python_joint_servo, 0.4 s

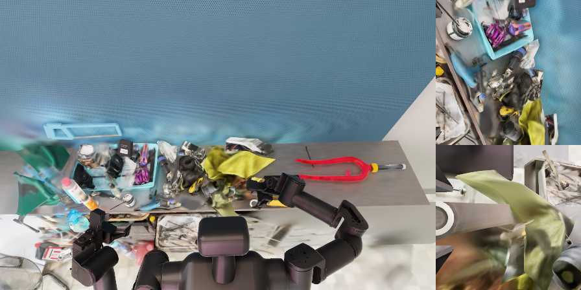R joints -56 -61 71 -117 -25 44 53, 401 -159 217, 0 47 -88, 100 0 0, 63. L joints 28 24 66 -154 0 74 -87, 257 432 398, 74 -33 -59, -41 -91 0, 107. Camera -128 -3 1482, 57 2 -82, -1 -100 -3
right.servo_j([-0.983, -1.060, 1.241, -2.048, -0.434, 0.763, 0.925])
right.gripper.move(0.063)
left.servo_j([0.484, 0.425, 1.150, -2.684, -0.001, 1.291, -1.512])
left.gripper.move(0.107)

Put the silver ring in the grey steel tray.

right.servo_j([-0.977, -1.059, 1.247, -2.040, -0.431, 0.755, 0.922])
